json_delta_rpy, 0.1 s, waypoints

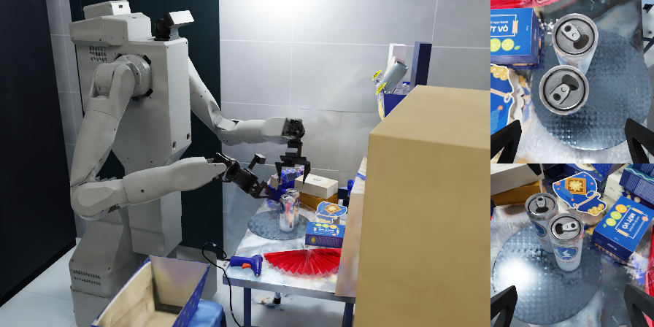R 514 -99 187, 56 58 -59, 72 -70 -1, 90. L 569 81 166, 9 -58 -81, -99 -14 -1, 89. Camera 1020 -1645 884, -33 88 -34, 94 35 0

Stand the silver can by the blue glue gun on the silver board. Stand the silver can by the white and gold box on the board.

{"right": {"position": {"x": 3.6, "y": -5.1, "z": 2.6}, "rotation": {"roll": -0.3, "pitch": -0.7, "yaw": -0.7}, "grip": 1.00}, "left": {"position": {"x": -2.3, "y": 14.0, "z": 14.3}, "rotation": {"roll": -0.4, "pitch": 0.4, "yaw": 0.3}, "grip": 1.00}}
